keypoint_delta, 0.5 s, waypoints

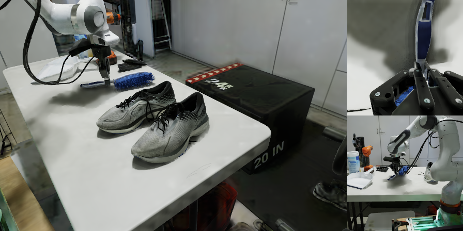R -296 425 940, 1 100 0, -12 0 99, 12. Camera 449, -1 54 84, 100 3 0

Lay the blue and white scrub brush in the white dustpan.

R500461503498500511501500488
